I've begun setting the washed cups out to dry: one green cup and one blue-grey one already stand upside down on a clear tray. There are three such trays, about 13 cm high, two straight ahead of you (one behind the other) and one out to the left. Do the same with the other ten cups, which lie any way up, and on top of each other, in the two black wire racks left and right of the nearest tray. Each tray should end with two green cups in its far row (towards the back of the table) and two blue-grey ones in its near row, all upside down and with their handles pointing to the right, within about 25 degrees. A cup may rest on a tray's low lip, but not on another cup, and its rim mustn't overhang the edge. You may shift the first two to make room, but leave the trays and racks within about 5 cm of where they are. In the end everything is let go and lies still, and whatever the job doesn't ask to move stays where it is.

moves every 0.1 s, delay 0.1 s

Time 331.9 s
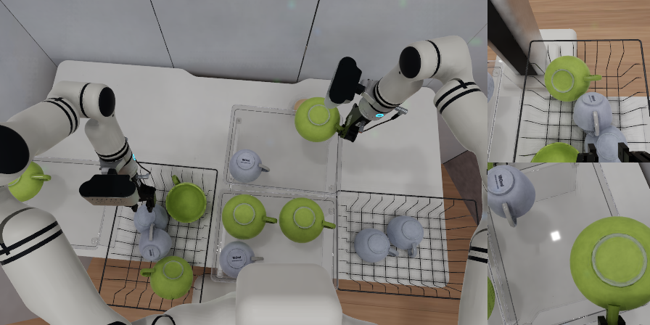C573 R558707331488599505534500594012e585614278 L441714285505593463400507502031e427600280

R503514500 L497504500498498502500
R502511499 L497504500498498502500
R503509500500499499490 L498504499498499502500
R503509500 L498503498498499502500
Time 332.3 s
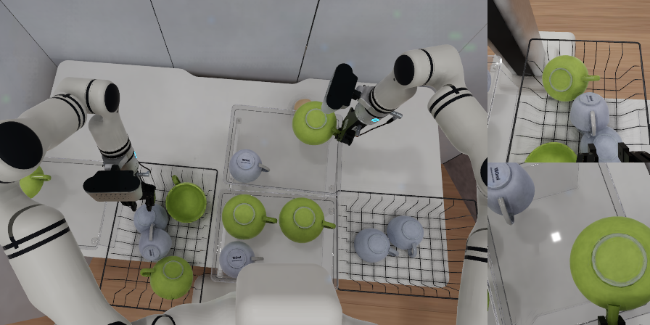C573 R558712331488599504533500594012e585617279 L440715286504592461400504500031e429602282

R502509501 L498503498
R503509501 L498503499498499501500
R503507500 L498503498
R503503500 L498502498
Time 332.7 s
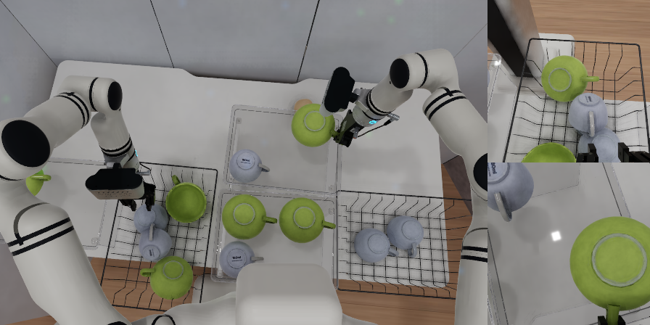C573 R558714331488599504533500594012e584619279 L440715286503591460400503499031e430603283

R502501500 L499501498
R502501500 L499501498
R503501500 L499502498
R503501501 L499502498
R503501500 L499501498
R502501500 L499501498
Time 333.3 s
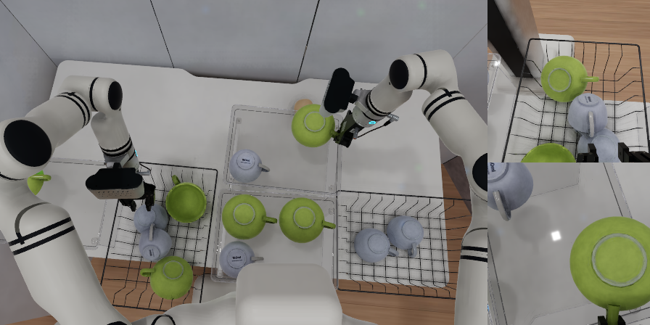C573 R558715331488599504533500594012e584619279 L439715286503591459400503499031e430604283

R503500500 L499501498
R503500501 L499501498
R503500501 L499501498
R503500501
R502500500
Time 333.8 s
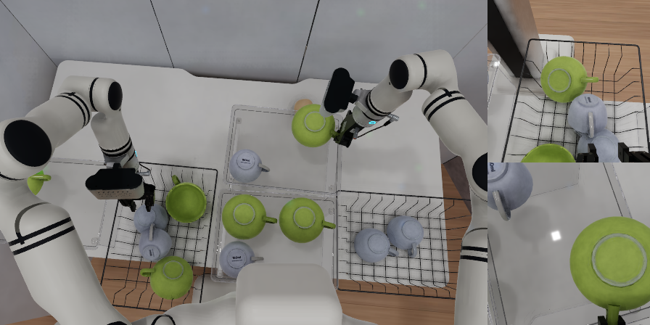C573 R558715331488599504533500594012e584619279 L439715286503591459400503499031e430604283

R502500500
R502500500
R502500500
R502500501
R503500501
R503500501
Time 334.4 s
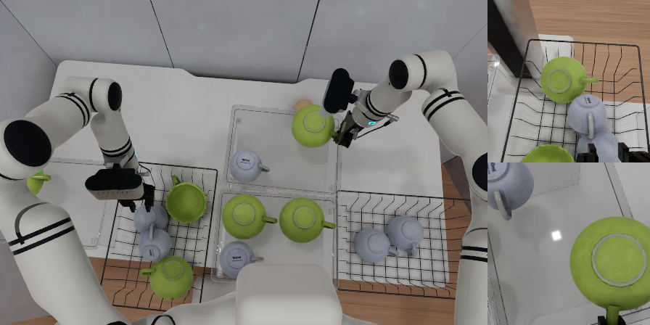C573 R558715331488599504533500594012e584619279 L439716286503591459400503499031e430604283

R502500500
R503500501
R503500501
R502503500499497501490 L501513493503500501500
R502506498499494503490 L502526485506500501500
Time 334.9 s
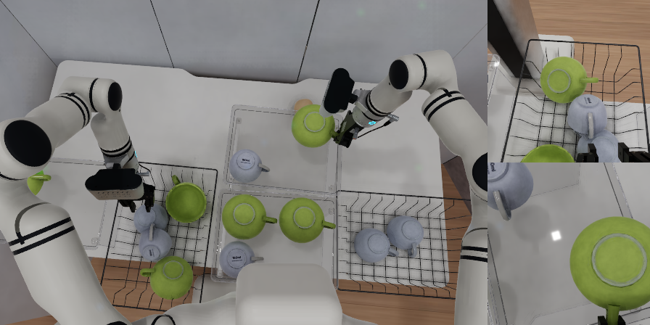C573 R558715331488599504532500595012e584620279 L439717285503592460400502499031e430604283

R501508497499496503490 L501523484505500500500
R501508496498496503490 L501524485505500499500
R500507497499495503490 L501525486505499500500
R500507496499496503490 L501523485504499500500
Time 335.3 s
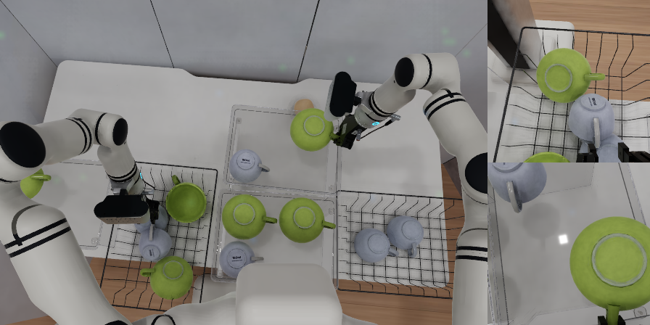C573 R558717330483599502524503597012e584623279 L440727280502595467400502498031e428604282

R501504498 L501513492
R502504499 L500510495
R501504499 L500513497
R500504500 L500513495
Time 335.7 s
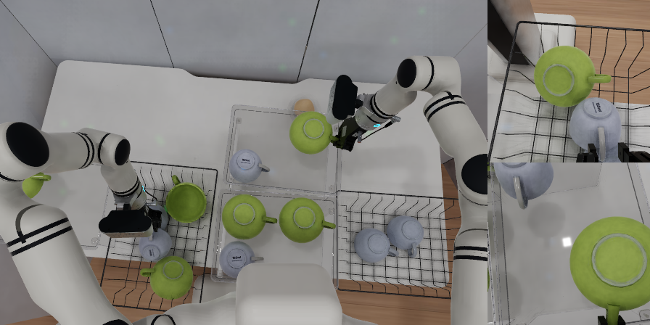C573 R558719329481598500521504598012e584625279 L440734276503595470400502498031e428606283

R500503500 L500511496
R501503500 L500509497
R502502500 L500505499
R502502500 L500505500
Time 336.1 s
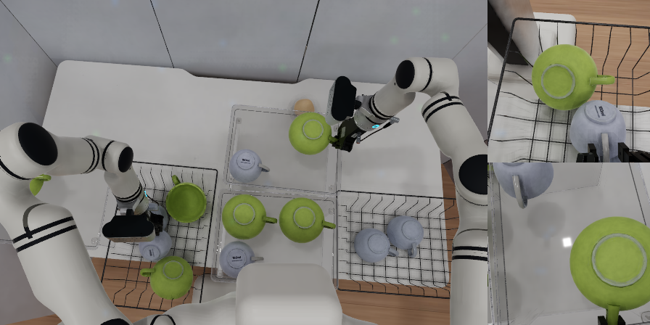C573 R558720329481598500521504598012e583626280 L440738274503595470400502498031e429609284

R501503500 L500506499
R501504499 L499507498
R501503500 L499507498
R502502500 L500504500501500500469
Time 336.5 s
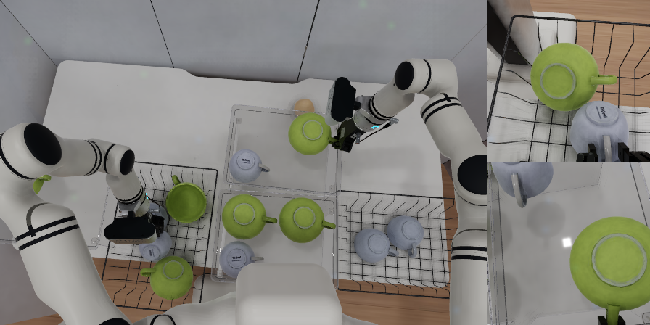C573 R558721329481598500521504598012e583626280 L440740274503595470400502498031e429611285

R502501500 L500501501501500500469
L500499500500500500481
L500499501500500500493
L500499501500500500493
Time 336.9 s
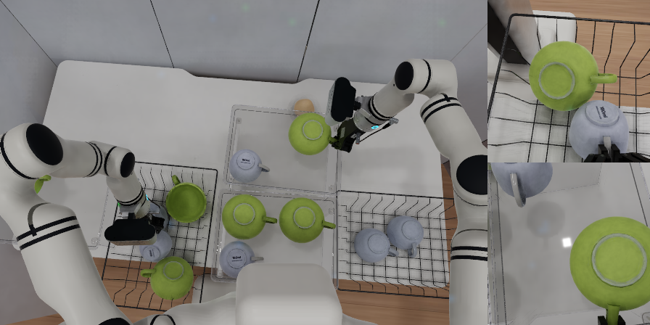C573 R558721329481598500521504598012e583627280 L440741273503595470400502498008e429611285

L500499501500500500493
hold
hold
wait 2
R500500500500500500518 L500485501
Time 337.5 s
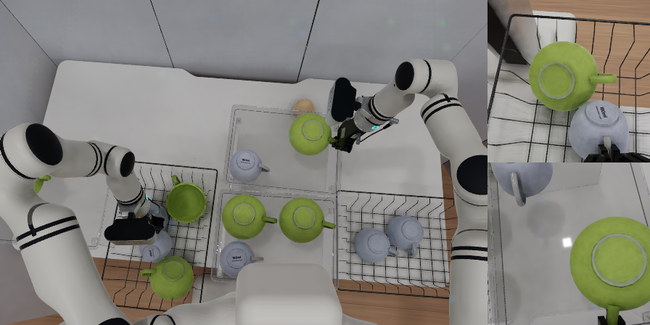C573 R558721329481598500521504598012e583627280 L440741273503595470400502498008e429610284

R500500500500500500518 L500471501
R500500500500500500514 L499464501
L498463502500502500493
L498463502
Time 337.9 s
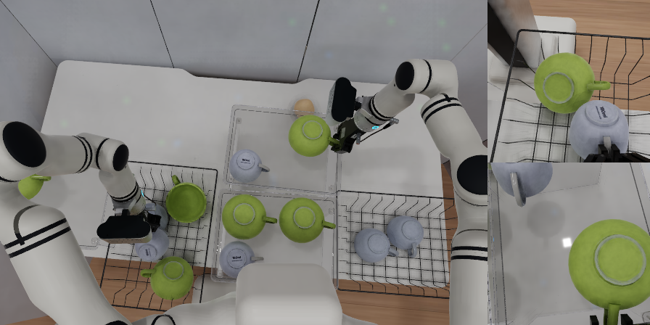C573 R558721329481598500521504598029e583626279 L440728273503595470400503500008e428601281

L499477502
R500482500 L493476502499507495493
R500465500 L486466502496513492493
R508456497500504501500 L479462503496513493493
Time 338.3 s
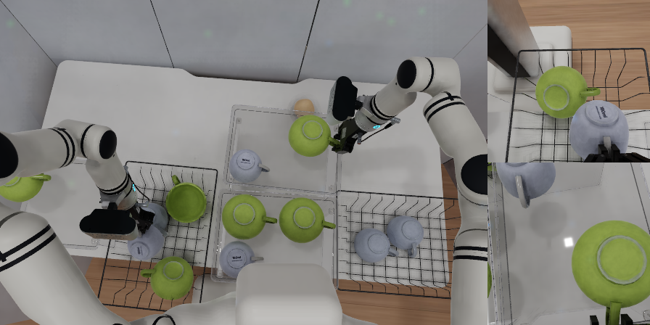C573 R558715328481598500521505598029e586623279 L437715274505594466401509511008e424594275

R516457491499507503500 L479464502497514493493
R524473487498508504500 L478468499498513495493
R527489486498510505500 L478471497499513497493
R523498487498508504500 L483478497499510499493
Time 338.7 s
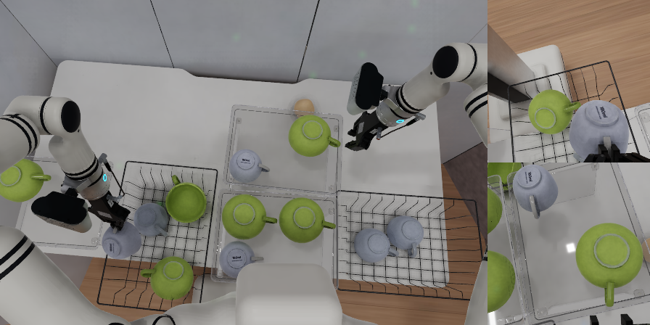C573 R564704324476597499529508595029e595614275 L430703274505592462406518530008e420589269

R523497486498509504500 L482479497500511501493
R524497481497511505500 L477476495501515502493
R521498485498509503500 L483482496501510502493
R521498485498509502500 L485486497501510503493
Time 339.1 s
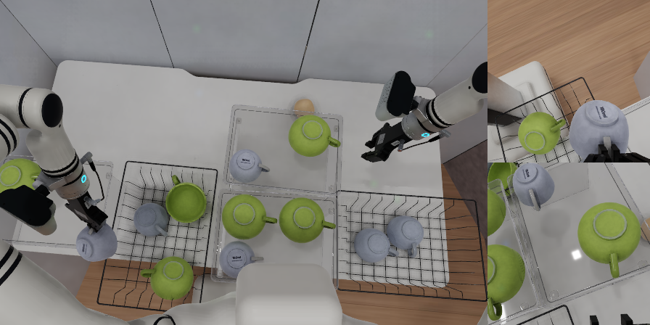C573 R573704317470595499541514590029e606612268 L422694272498592462413517546008e419585263

R522496480497511503500 L481485496501514505493
R521498484498509502500 L486489496500510504493
R520498483499508502500 L489492498501510505493
R521497478498510502500 L487492499501513507493
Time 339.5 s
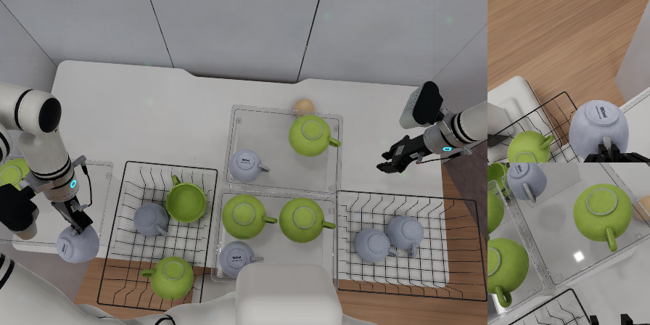C573 R580703310467594500551518584029e614609261 L415689271486592464420511559008e418582259

R521498481498509500500 L490493500501510505493
R519498480499509499500 L492495500500510506493
R519498475499511498500 L490497501500512508493
R519499478499509498500 L494498501500510506493
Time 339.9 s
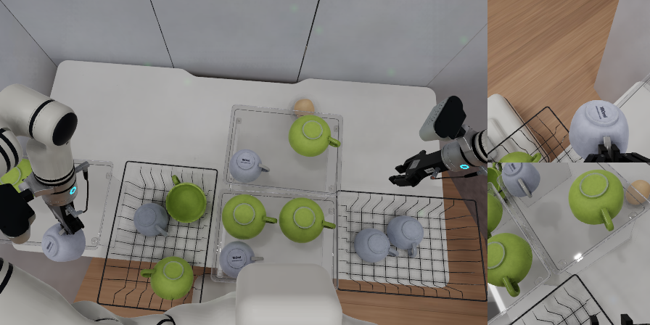C573 R587702301466594502561520577029e620604252 L411687271472591468430504571008e420580258

R518499479500509497500 L495500502500510507493
R519500473499511496500 L494502504499513509493
R516499477499508496500 L496502503499511506493
R516500479500508495500 L497503503498511507493
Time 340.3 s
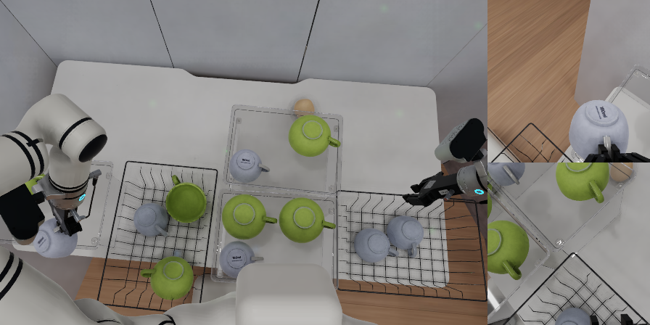C573 R593702291470595505572519567029e623598241 L409687272459587473442497581008e424579261

R518501474501510494500 L496505505498513510493
R515501479500507495500 L498504504498510507493
R514502480500507495500 L498506503497510507493
R516505475501510493500 L496509505497513510493
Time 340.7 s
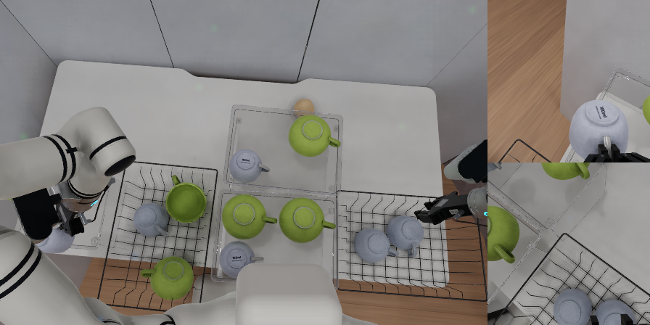C573 R599703283478597508580514558029e622592233 L407688273446581478454493589008e430581267

R512503480500507495500 L499507503497510506493
R511505485500506496500 L498507503496510507493
R514512481499510494500 L497511505496513510493
R515518475497512493500 L498515504493515511493
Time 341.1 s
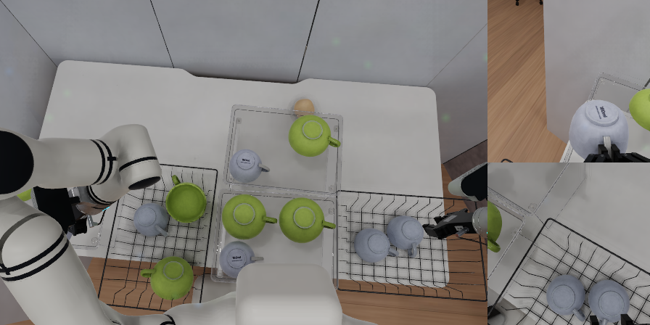C573 R605707272488599508589507545029e621588228 L407692276433573486471492595008e441587277

R512520481498511494500 L496516502492515512493
R510524486497509495500 L496521503493514511493
R506524489497508497500 L497525502493512510493
R502518494498504498500 L498520500495508507493
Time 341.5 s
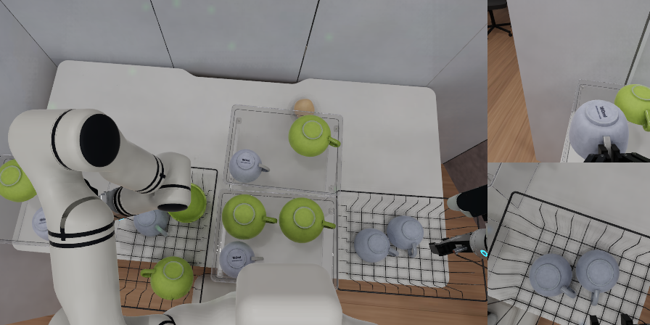C573 R611715265497600506595501530029e622589230 L406699278422562493489497599008e453598285

R501514496498503499500 L498517498497504504493
R501513498498503500500 L498515498
R502512499498503499500 L499515498
R501510498498503499500 L498512499
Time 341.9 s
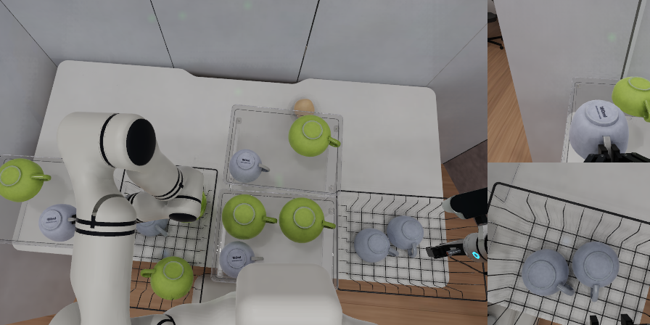C573 R612721263499600503597501524029e623592234 L405706278419558495494499600008e460608289

R500507500 L498509499
R501506500500501500500 L499508499
R502506498499502499500 L499508499
R501507498 L499508499
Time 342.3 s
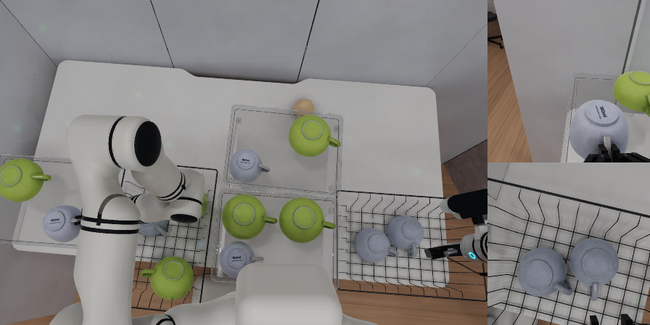C573 R613724262500600501598500520029e623594236 L405710278419558495494500600008e461612290

R500506500499501500500 L499507499499501501493
R500504501 L499505499
R501502500 L498502499
L498500499
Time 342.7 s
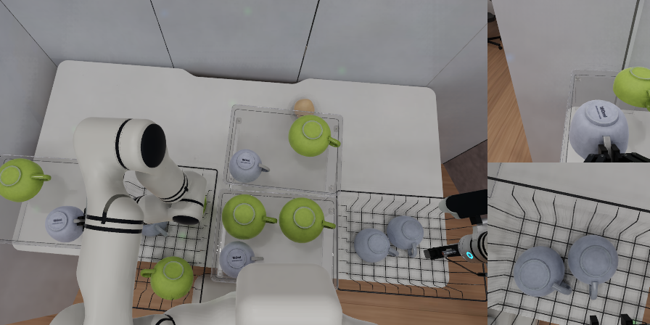C573 R613725262500600500598500519029e623596238 L405712278418557496495500600008e461615290

hold
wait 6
R499515501500502499500 L500504499
R498530501500503498500 L500508499500501499493
R495529501500500499500 L500508500
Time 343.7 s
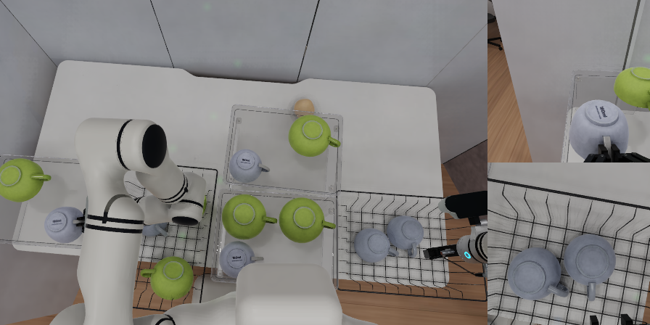C573 R614731262502600500599498514029e623599241 L405714278418558496495500600008e462616290

R493528502501499499500 L499507500
R496529501501501499500 L499508500
R495527499 L499507500
R497516498499500500500 L500504500
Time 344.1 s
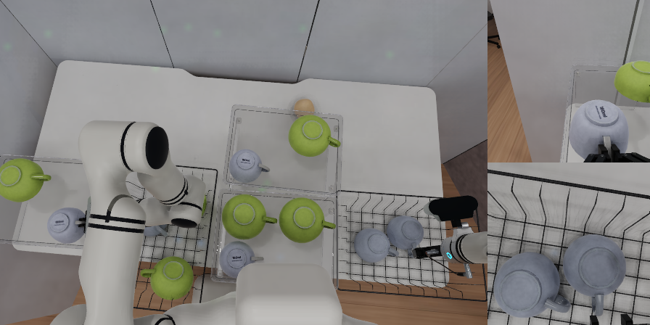C573 R613741263504600501599496513029e623607248 L405716277418558496496500600008e462618291

R498513498 L500504500
R499514500 L500504500
R500514499 L500504500
R499511499 L500504501
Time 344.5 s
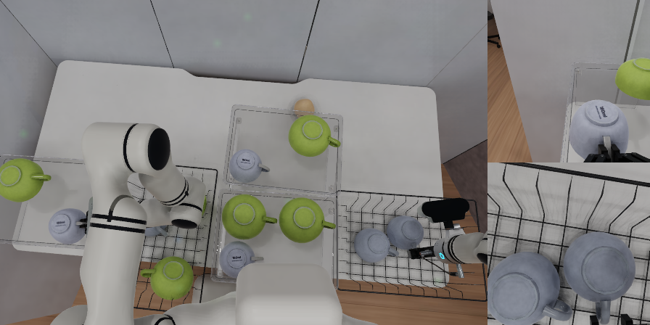C573 R613747263504600500599496513029e623613250 L405718277418558496496501600008e462620291

R499509500 L500503501
R499505500
R499505500 L500502500
R500506500 L500503500
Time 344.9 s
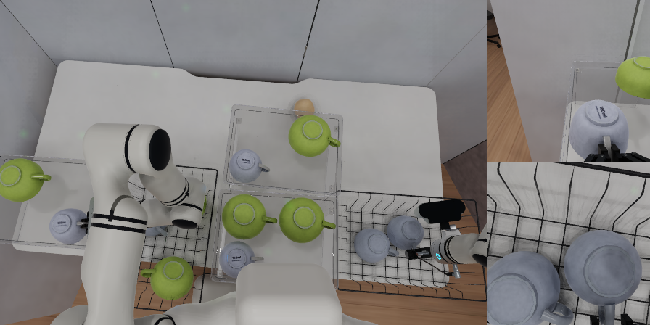C573 R613750262504600500599496513029e624616251 L405719277418558496496500600008e462621291

R500508500 L500504500
R499507500 L500503501
R499503500500500500471
R500501500500500500471
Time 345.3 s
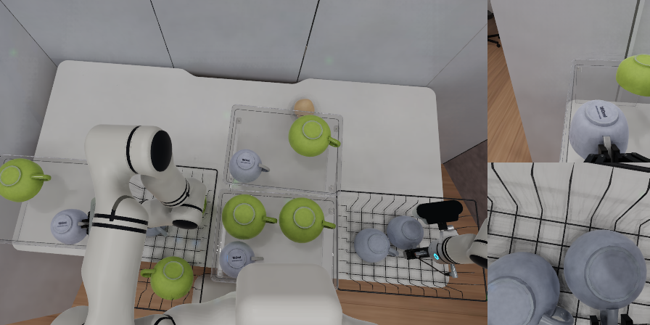C573 R613752262504600500599496513022e624619251 L405720277418558496496500600008e462622291

R500500500500500500484
R500500500500500500491
R500500500500500500490
R500500500500500500490
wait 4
R500487500 L500500500501501500516
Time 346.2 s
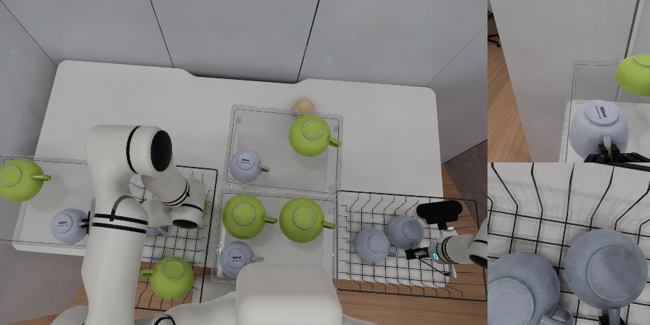C573 R613752262504600500599496513010e624618251 L405720277418558496496500600008e462622291

R500474500 L500500500501501500516
R500464504 L501500500499501500513
R500462506502499500490 L502501501
R500466506
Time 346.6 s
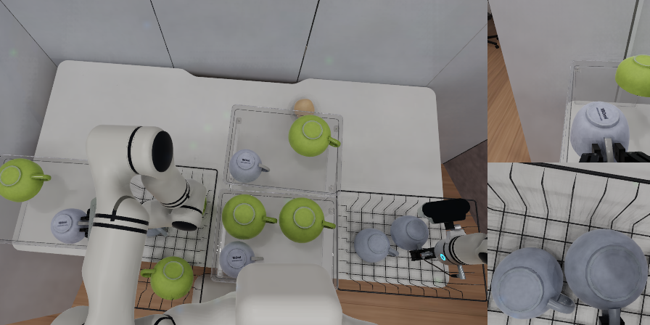C573 R612742261503600499599497514010e623610249 L404720277418557497497500600022e462622291

R489466509501494501490 L501483500
R478464512500489502490 L501465501
R470465518501486502490 L512461502499501497510
R470468519502485502490 L524466501496503495510
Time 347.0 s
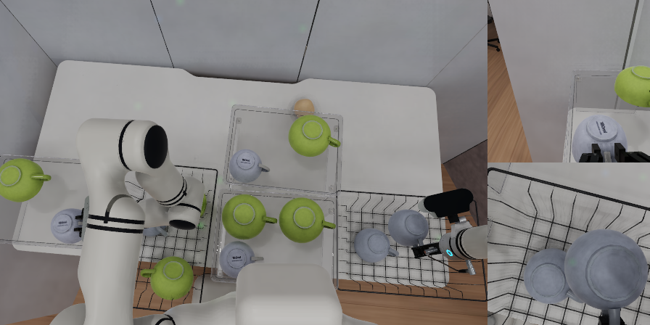C573 R605729264501600499597499525010e620598246 L405711276418558496497502600024e462615290

R474474517502485502490 L533484500494505494506
R480479515501488501490 L536500500494506493500
R483482513501490500490 L535506499493506493500
R480481516502487500490 L535506500492507491500
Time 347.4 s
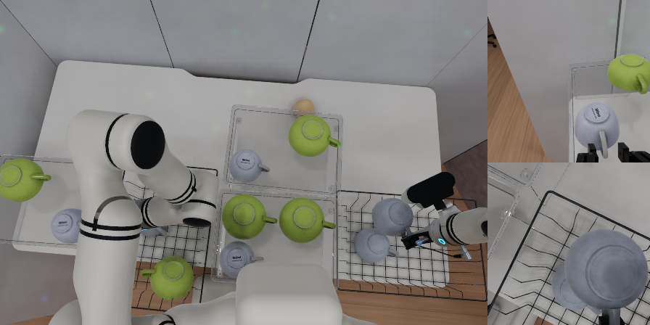C573 R595719270499600500590501544010e617593246 L417706275423564496505512599031e463604288

R477480518502485499490 L536507501492508488500
R483486514501490499490 L525504501495505492500
R482487513501489499490 L521503501496504492500
R478485516501487498490 L526505502494506488500
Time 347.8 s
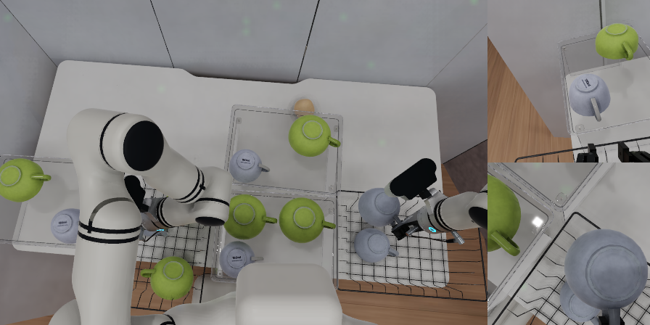C573 R588713276500600502581499559010e614591249 L429708275431572495516521596031e463602287

R479488516502489499490 L521504502495504490500
R479490515501489499490 L516504502496503491500
R475489517500487498490 L517505501495504489500
R475490518501489499490 L515504501496504490500
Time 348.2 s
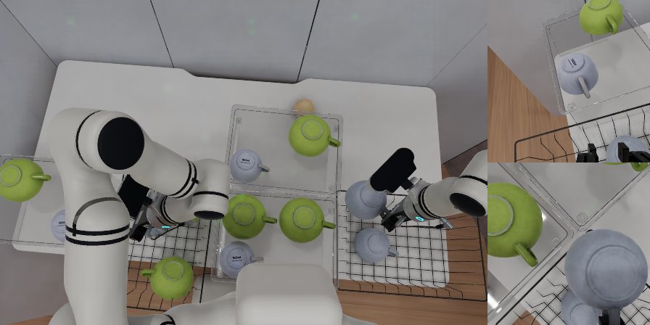C573 R580708282501600503570497571010e610590253 L437710276442581494527527593031e458598286

R475493516500489499490 L511504501497504490500
R472493517500488498490 L511505501496504488500
R471493518500489499490 L509504502496503489500
R473494518499488500490 L508504502497503489500
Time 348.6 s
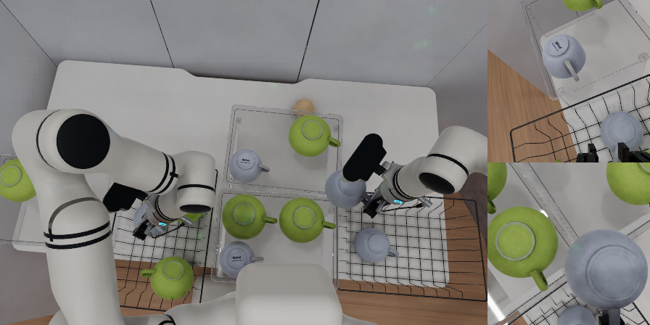C573 R569705289503600503558496581010e602591261 L441712276454588492537528588031e450595284

R472495520499488500490 L507505501497504488500
R472495519500489500490 L506505501498504489500
R473497520499488500490 L505507501499504489500
R472498523498488500490 L504509501499505488500
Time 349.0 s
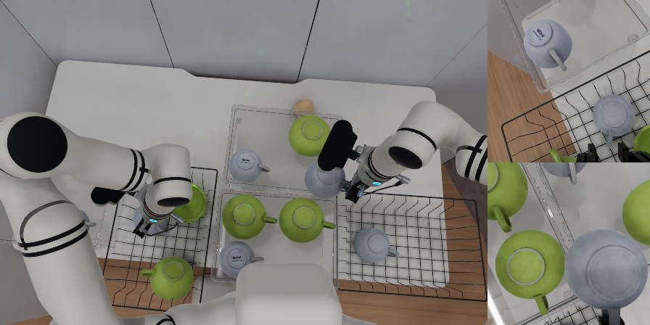C573 R559703297503600503543497590010e594594267 L444714276467594490548525584031e439594281

R474498520499490501490 L502507500500503489500
R476504518499490501490 L501509500501503489500
R479508518498491501490 L501512499502505488500
R480509516498492501490 L500511498502504489500
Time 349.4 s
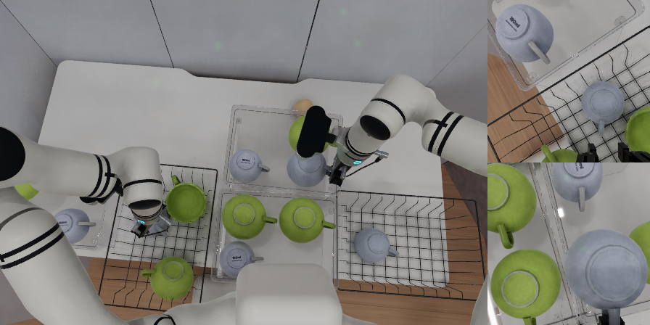C573 R550703306502600501529498596010e586599273 L445718277482598493558516580031e429594278

R488505507499496501490 L500506498501501494500
R495509501 L501506499502501496500
R498512501 L503508500503503495500
R499513500 L502508498502502496500
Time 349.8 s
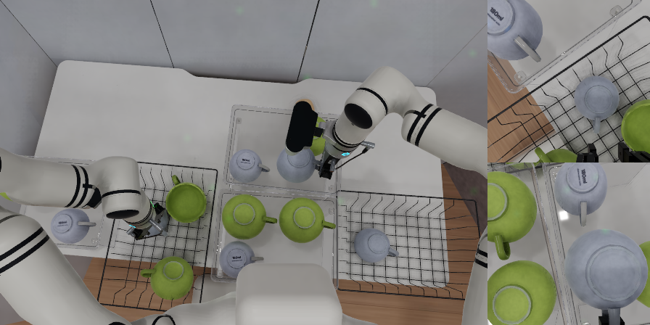C573 R545706309500600500524500597010e582603276 L445721276491600496562509578031e423595275

R499511501 L502506498502501496500
R499509501 L502505498502502497500
R500508501500499500490 L501505498501501497500
R500507501 L502505499501502497500
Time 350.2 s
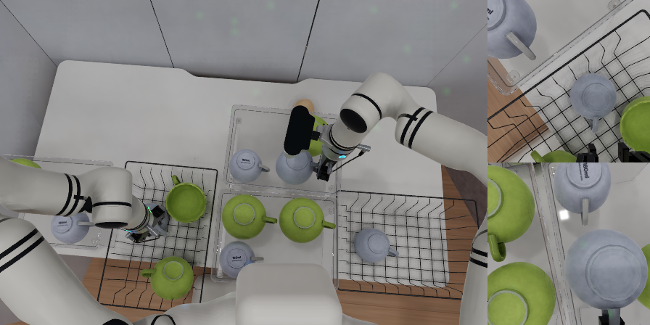C573 R545711309500600500523500597010e581606277 L445724276496600499565504576031e420596274

R500507501 L502504500502501497500
R500507501 L502504499501501497500
R500504501 L501502499
hold
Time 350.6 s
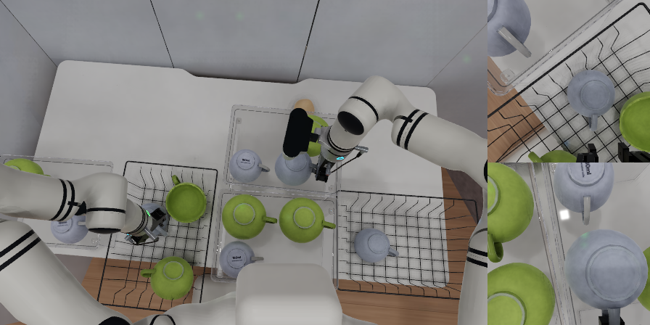C573 R545713309500600500523500597010e581607278 L445726275499600500566501575031e418598273

hold
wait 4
R501504500 L501515500
R501508500500501502490 L501530501
R501508499 L501530497500500500500
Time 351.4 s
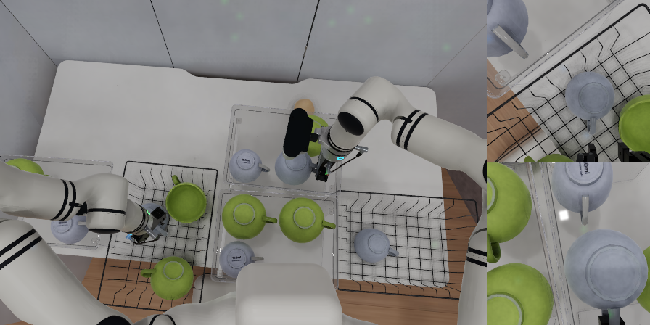C573 R545714310500600500523500597010e581608278 L445730276500600501566499576031e417601274

R501508498500501501490 L500529496
R501508499500501501490 L500530497
R501508498500501501490 L501528497
R501505499 L502516498
